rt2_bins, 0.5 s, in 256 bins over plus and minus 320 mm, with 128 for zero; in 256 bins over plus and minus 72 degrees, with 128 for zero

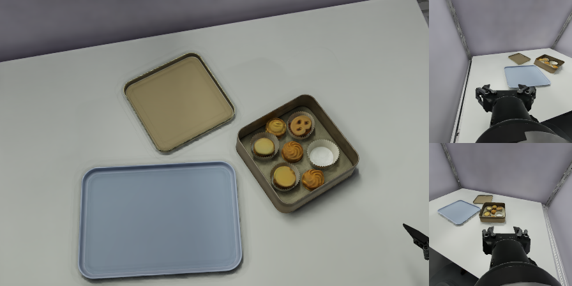R 325 -312 149, 75 29 -59, 37 -93 1, 73. L 296 346 164, 78 -20 -60, -25 -97 1, 102. Camera 142 79 1005, 40 -8 -91, -20 -98 0

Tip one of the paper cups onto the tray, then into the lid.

0 160 169 116 129 126 179 74 128 128 128 128 128 128 0
